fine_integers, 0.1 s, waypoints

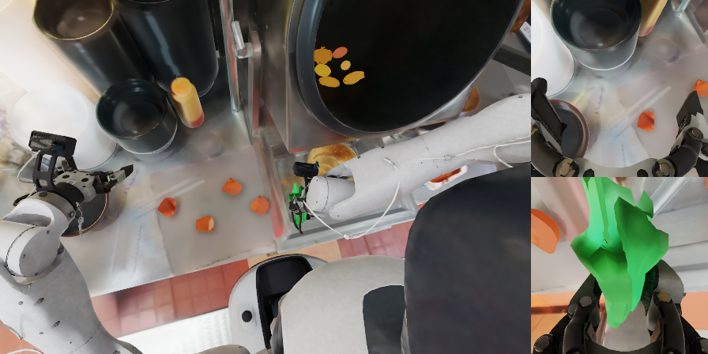R 276 -20 71, 7 11 -99, -26 -96 -13, 41. L 456 444 271, 75 -32 -58, -37 -93 3, 121. Camera 180 163 870, 26 -12 -96, -22 -97 6
27637,-1992,7078,-29906,3978,-827,4121,45646,44366,27081,25843,-4803,13241,12060

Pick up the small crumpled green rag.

27455,2934,7238,-30235,3829,-1155,3716,45646,44365,27081,25842,-4803,13241,12060
